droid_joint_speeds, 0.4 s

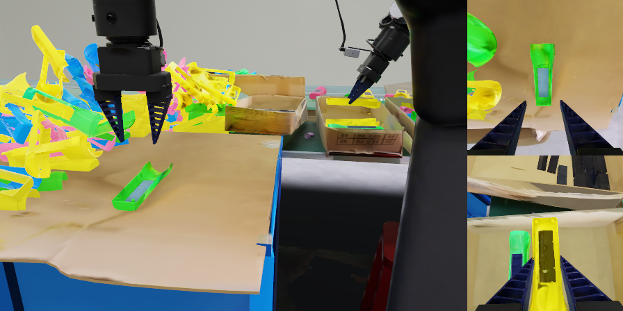R joints 29 -32 -48 -112 -75 80 -139, 194 -498 67, 55 16 -82, 29 -96 1, 42. L joints -70 62 -60 -89 83 82 121, 418 234 102, 1 -7 -100, -96 -27 1, 56. Camera 25 683 261, 42 -85 -32, -90 -44 0

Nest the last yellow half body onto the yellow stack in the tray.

[-0.01, 0.02, 0.21, 0.20, 0.10, -0.23, -0.14, 0.76, 0.00, 0.00, 0.00, 0.00, 0.00, 0.00, 0.00, 0.46]
